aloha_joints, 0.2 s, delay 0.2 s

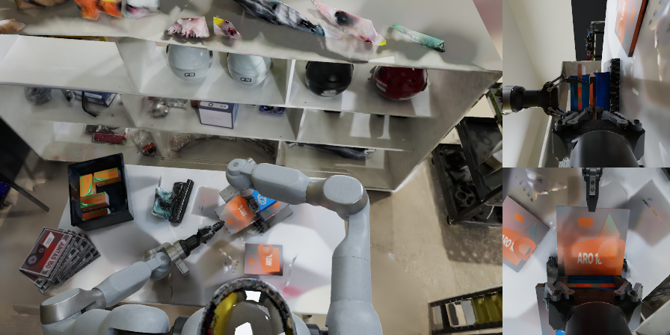R joints 23 86 -84 72 10 -27 -68, 508 18 99, 8 -9 -99, 78 63 1, 86. L joints 61 -35 29 -85 54 -10 -43, 433 110 85, 61 -79 -1, 0 1 -100, 6. Camera -7 -1 1294, 50 1 -87, 5 -100 1
[1.063, -0.604, 0.515, -1.484, 0.947, -0.168, -0.754, 0.06, 0.396, 1.495, -1.470, 1.258, 0.173, -0.463, -1.185, 0.85]

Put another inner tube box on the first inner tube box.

[1.132, -0.501, 0.529, -1.509, 0.987, -0.194, -0.864, 0.00, 0.394, 1.499, -1.476, 1.261, 0.169, -0.487, -1.187, 0.84]
